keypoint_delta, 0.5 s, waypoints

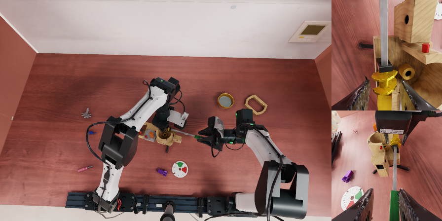R 139 806 212, -89 43 12, 24 25 94, 30. L -10 838 264, 6 95 -29, -33 -26 -91, 35. Camera 934, -1 93 38, 100 1 0

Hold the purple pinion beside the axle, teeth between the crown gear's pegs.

R537492503511525501520527507 L483464512490502508483500501
